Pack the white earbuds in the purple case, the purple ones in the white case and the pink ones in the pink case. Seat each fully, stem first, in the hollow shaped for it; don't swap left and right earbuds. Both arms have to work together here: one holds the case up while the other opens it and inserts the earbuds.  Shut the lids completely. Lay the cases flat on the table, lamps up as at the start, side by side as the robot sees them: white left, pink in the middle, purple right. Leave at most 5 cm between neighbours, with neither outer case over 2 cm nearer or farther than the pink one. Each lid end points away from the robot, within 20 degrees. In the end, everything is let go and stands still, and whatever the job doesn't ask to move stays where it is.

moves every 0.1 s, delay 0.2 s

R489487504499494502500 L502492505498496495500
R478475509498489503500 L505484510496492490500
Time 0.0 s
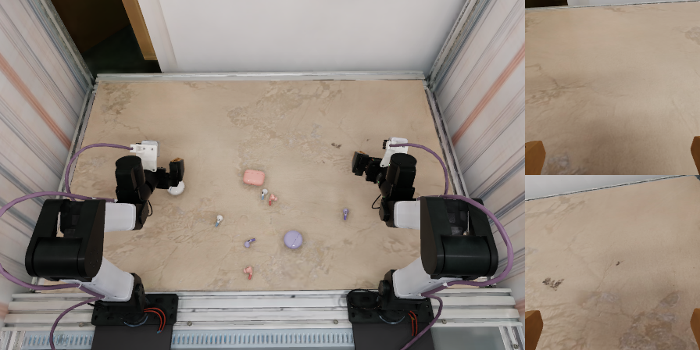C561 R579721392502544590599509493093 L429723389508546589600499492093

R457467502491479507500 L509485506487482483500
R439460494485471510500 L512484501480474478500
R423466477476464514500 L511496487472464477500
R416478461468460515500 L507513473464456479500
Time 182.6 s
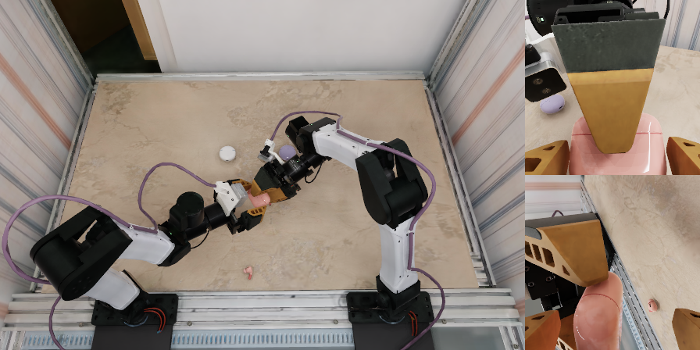C561 R497711352422540452535592519070 L499708353584518552552501415060

R510515508504504501500
R509514512505504502500
R508512513506504502500
R509511514507504500500
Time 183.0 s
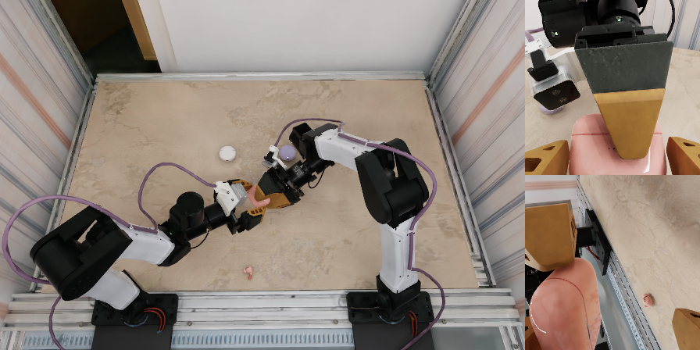C561 R499714350422538451535592516070 L499709353584518551552501415060

R510511515507504499500 L500499502
R511510515507503497500 L500497502
R512509516506503496500 L500497501
R513508516506503496500 L500497501
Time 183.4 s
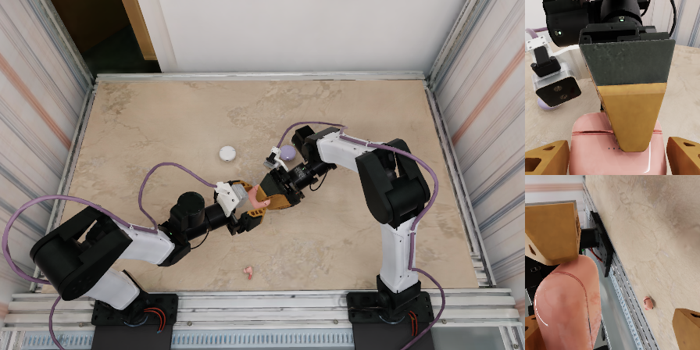C561 R500715350419535452532593515070 L499709352584520551552500415060

R514507516506503495500 L500497501
R514507515506503495500 L501496501
R513506514506502494500 L501496501
R515505515505502494500 L501496501
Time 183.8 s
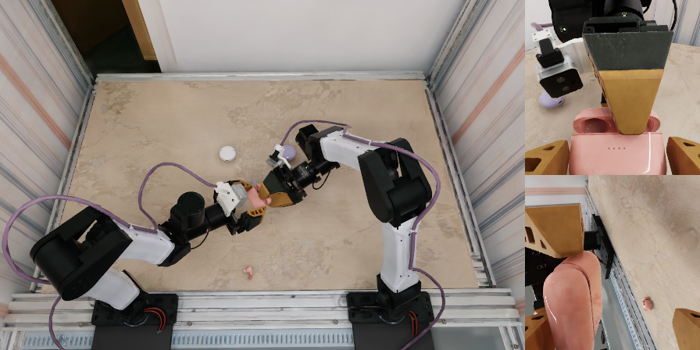C561 R501714352418534454531594516070 L498710353583520552553500415060

R516505516505502494500 L501496501
R516505516506502493500 L501497501
R513502513505502495500
R512498512504501496500 L500505500
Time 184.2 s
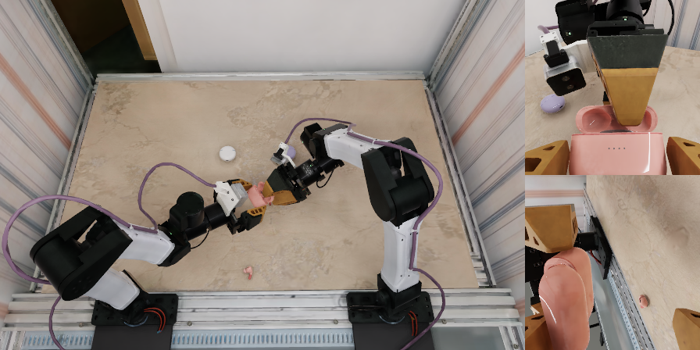C561 R504714354418536456532593516070 L499708353584517552553501415060

R514494514504501496500 L500506499
R516490516505501497500 L500506499
R517489515505501497500 L500506499
R513494510503500497500 L500506499
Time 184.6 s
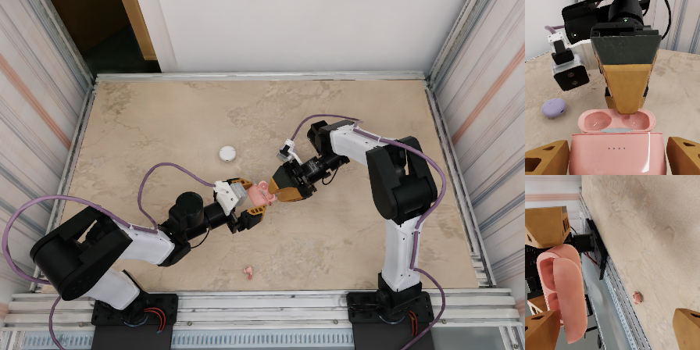C561 R508713356418538458534592517070 L499707353584516552553501415060

R508497506502500496500 L500506499
R505500504502499496500 L500506499
R503501505502499497500 L500505500
R503500505503500497500 L500504500
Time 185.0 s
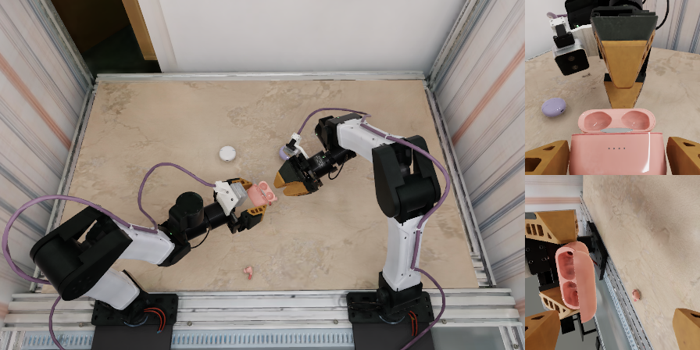C561 R511711358417539460535592518070 L499707353584516552553501415060

R502500506503500497500 L500502500
R502501505502500498500
R502500505
R501500503
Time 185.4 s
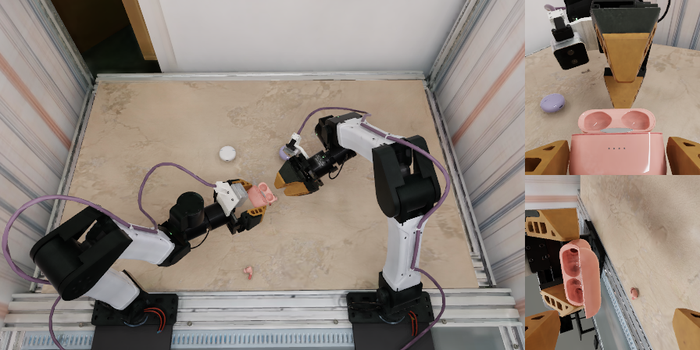C561 R511711359418541459536591520070 L498709353583518552553501415060

hold
hold
hold
hold
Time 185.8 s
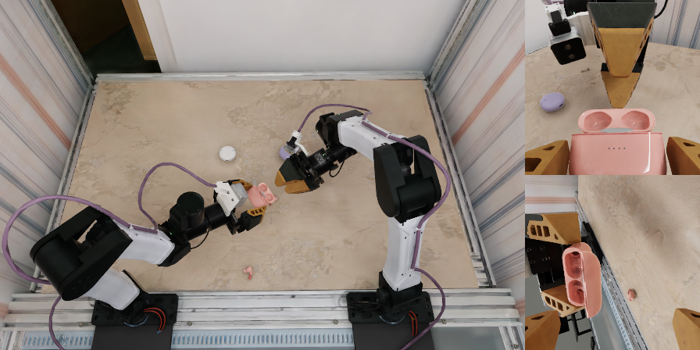C561 R511711360419542460537591521070 L498709353583519552553501415060

L516496498500495499490
L532494496499490499490
R497505501499499493500 L546499479498480499490
R493508502499498486500 L548507467497471500490
R491519501498498471495 L530512462497466500490
R489531495495498460495 L510510469499463499490
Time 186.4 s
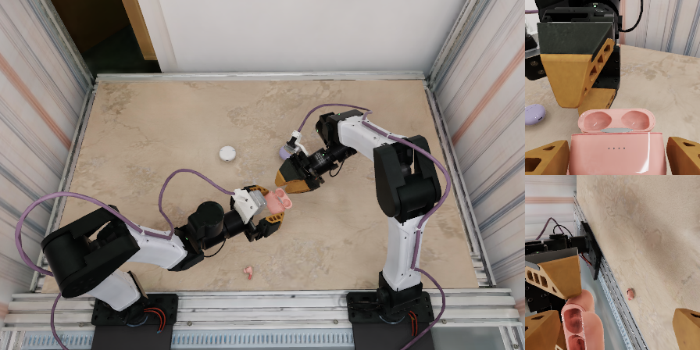C561 R512711360420544461539590521070 L512707345582518554555501416060

R491540493495502450491 L491503484501465498490
R497545496497507444491 L485500492502469497490
R503540503503513444491 L479505501502477500490
R506534510510517445491 L478512505502484503490
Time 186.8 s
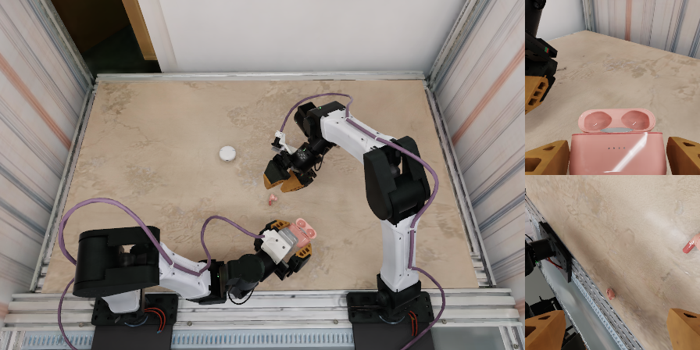C561 R507716360440569459566571524061 L522709329570518569570500429060

R508526513513519452491 L482513507501489504490
R508520515515519459491 L486513505501493504490
R509516514514517468491 L488513502500495504490
R508513513514514474491 L489512501500496503490
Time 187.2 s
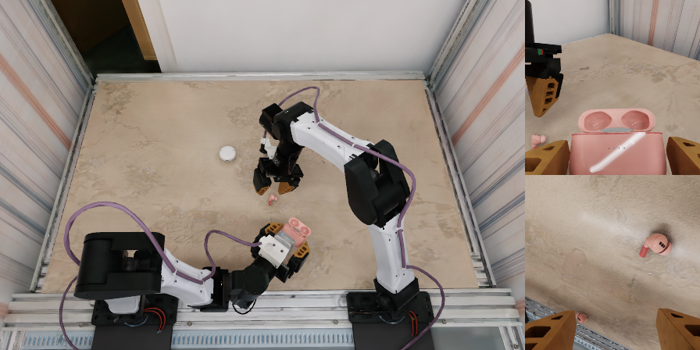C561 R504723362475592471593531520047 L519709329560516578579501439060

R510514506508510481494 L490512501500496503490
R511516500504506485500 L490512501500496503490
R510515499501504489500 L492510500500497503490
R507514498500503492500 L495506499
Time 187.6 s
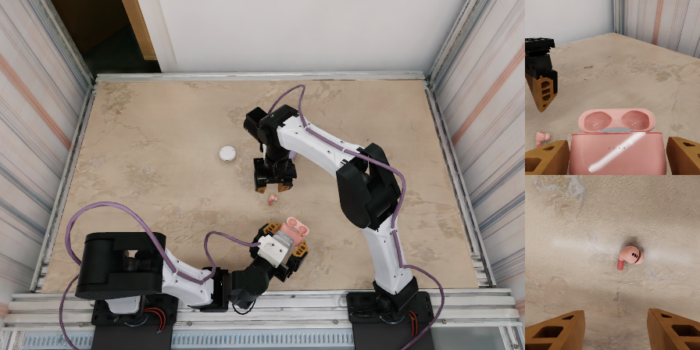C561 R505724364492598483599510512037 L518710330558516580580502441060

R505513498500502493500 L498502499
R504512498500501494500
R504512498500501494500
R503512498500500495500
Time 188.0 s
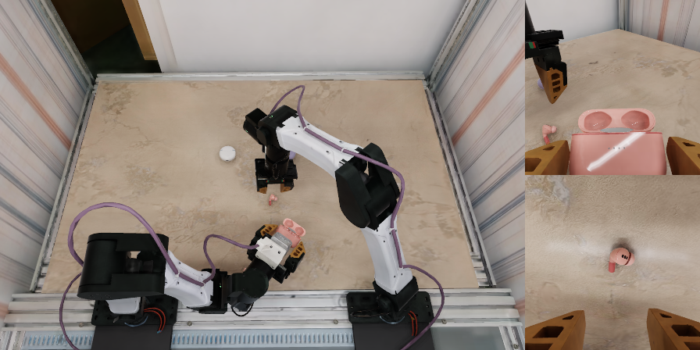C561 R507725364495599484599507509037 L517712329556517581582503442060

R502510497500500496500
R501507497
R501504498
R501503500
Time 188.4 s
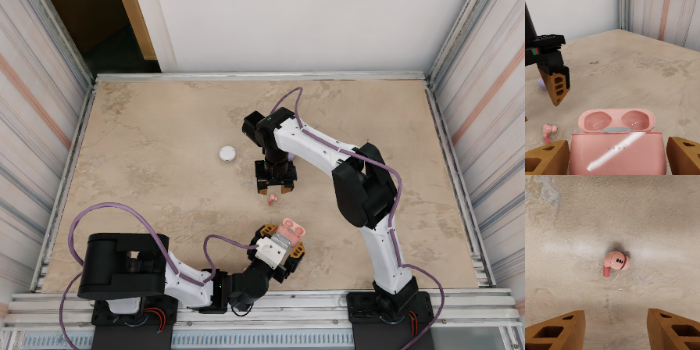C561 R507727364498599484600503509037 L517712329556517581582503443060

hold
hold
R499500502
R498500502
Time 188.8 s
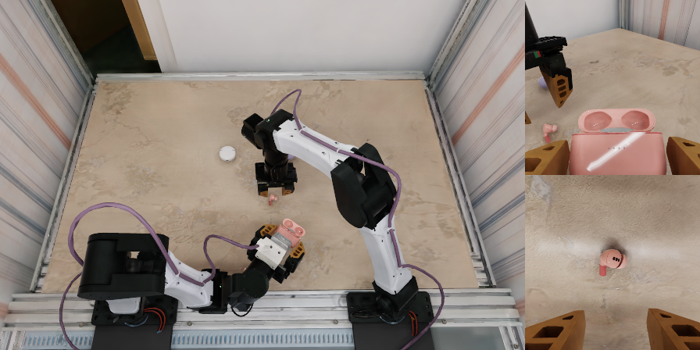C561 R508728363500599483600501509037 L517712329556517581582503443060

R498500502
R499500502
hold
hold
hold
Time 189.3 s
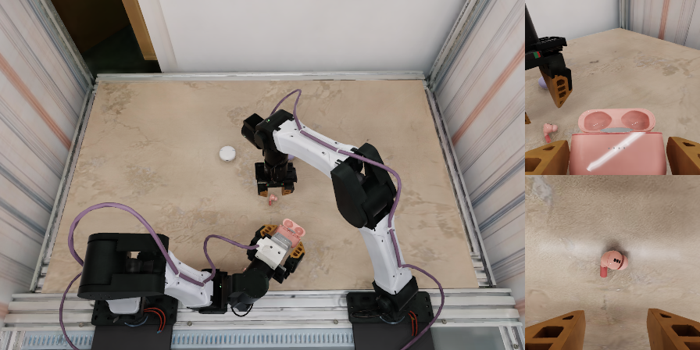C561 R508728364500599484600502509037 L517712329556518581582503443060

hold
R499508504500503500500
R498517509500505500500
R498524510499506499500
R498528508498505498500
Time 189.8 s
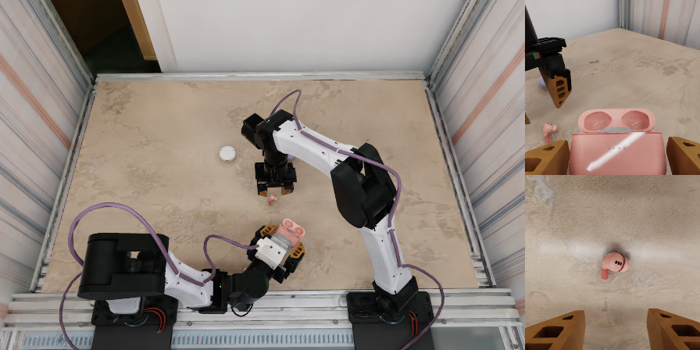C561 R507729364499599484600502508037 L517712329556518581582503443060

R499523506498504498500
R500518505499503499500
R500511505
R501508504499502500500
